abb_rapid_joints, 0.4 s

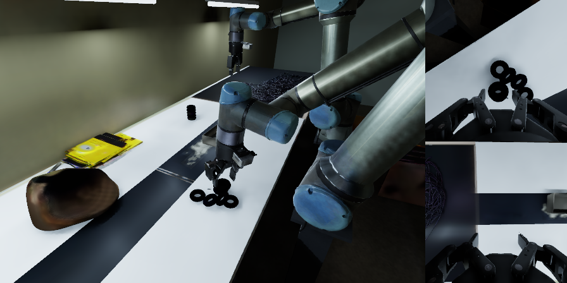R joints 69 -79 93 -104 -90 -20, 570 -342 232, 0 0 -100, 1 100 0, 88. L joints 82 -108 150 -140 -93 22, 305 334 60, 12 -7 -99, 50 86 0, 64. Camera 67 858 536, 41 -76 -50, -88 -47 0
T_ROB_R: MoveAbsJ [68.8,-79.4,92.8,-104.2,-90.3,-20.3], vmax, fine, tool0;
T_ROB_R: g_MoveTo 87.5;
T_ROB_L: MoveAbsJ [81.8,-107.8,150.3,-140.3,-93.2,22.2], vmax, fine, tool0;
T_ROB_L: g_MoveTo 63.6;

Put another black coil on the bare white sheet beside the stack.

T_ROB_R: g_MoveTo 87.6;
T_ROB_L: MoveAbsJ [81.5,-104.3,151.7,-145.0,-93.1,22.0], vmax, fine, tool0;
T_ROB_L: g_MoveTo 63.5;
